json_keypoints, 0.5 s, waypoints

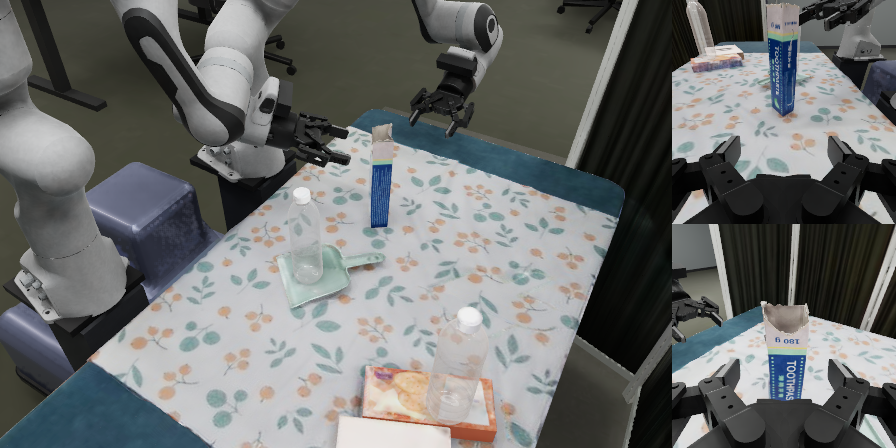R 294 198 193, 78 54 -32, 57 -82 1, 85. L 352 470 113, -1 -93 -37, -100 1 0, 85. Camera 783 -574 806, -41 62 -67, 83 55 0
{"right": {"points": [200.5, 133.0, 231.4, 263.6, 240.8, 192.3, 323.8, 155.2, 193.3]}, "left": {"points": [353.5, 581.9, 157.1, 300.0, 470.9, 112.9, 404.6, 469.8, 112.7]}}

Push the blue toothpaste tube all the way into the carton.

{"done": true}
